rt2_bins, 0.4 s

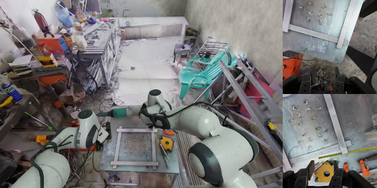R 487 -96 194, -1 1 -100, 96 -30 -1, 44. L 323 246 220, 0 0 -100, -97 -26 0, 44. Camera -75 -44 1107, 70 3 -71, 2 -100 -2

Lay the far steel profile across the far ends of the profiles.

0 122 124 136 127 129 122 128 128 128 128 128 128 128 129
